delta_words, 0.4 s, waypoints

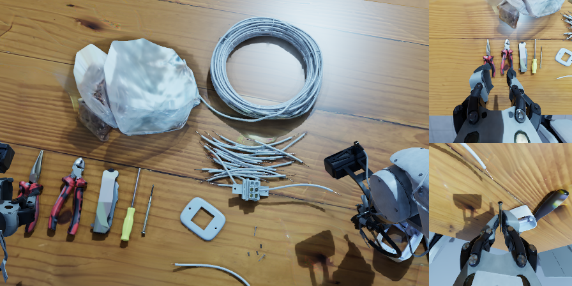R 286 961 191, 0 100 1, 91 0 42, 5. L -328 858 213, 9 81 58, 99 1 -16, 31. Camera 1029, 0 94 34, 100 0 0

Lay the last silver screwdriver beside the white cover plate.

R left 7 up 5 near 2 ccw 2 close 5 L right 0 open 1
